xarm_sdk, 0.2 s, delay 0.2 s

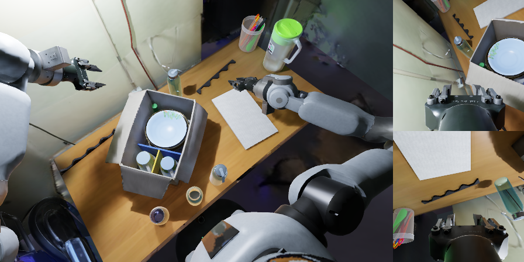R 479 -476 210, 77 -11 -63, 26 95 16, 42. L 693 -15 392, 23 -51 -83, -83 34 -44, 47. Camera 147 11 963, 30 -25 -92, -63 -77 0
right.set_servo_cartesian([479.5, -476.0, 209.9, 165.9, 49.6, 153.9])
right.set_gripper_position(348)
left.set_servo_cartesian([693.0, -15.4, 392.2, -151.8, -20.3, -123.1])
left.set_gripper_position(391)

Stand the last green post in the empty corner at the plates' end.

right.set_servo_cartesian([457.4, -520.5, 196.7, 168.7, 48.2, 158.2])
right.set_gripper_position(354)
left.set_servo_cartesian([692.9, -15.4, 392.0, -151.8, -20.3, -123.1])
left.set_gripper_position(400)
